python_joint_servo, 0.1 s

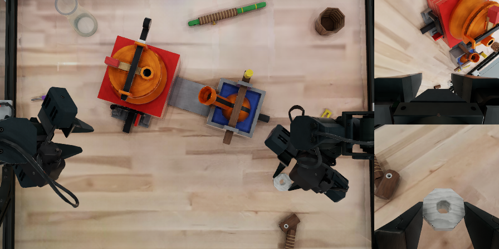R joints 0 71 24 -11 -36 -38, -95 -203 74, -57 45 -68, 65 75 -5, 38. L joints 1 56 52 -50 -1 45, -3 204 205, 1 -63 -77, 71 -54 45, 49. Camera -4 4 865, 4 1 -100, -1 -100 -1
right.servo_j([0.001, 1.236, 0.416, -0.191, -0.629, -0.665])
right.gripper.move(0.038)
left.servo_j([0.010, 0.970, 0.911, -0.867, -0.013, 0.780])
left.gripper.move(0.049)

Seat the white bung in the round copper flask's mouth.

right.servo_j([-0.053, 1.321, 0.731, -0.505, -0.522, -0.530])
right.gripper.move(0.000)
left.gripper.move(0.050)
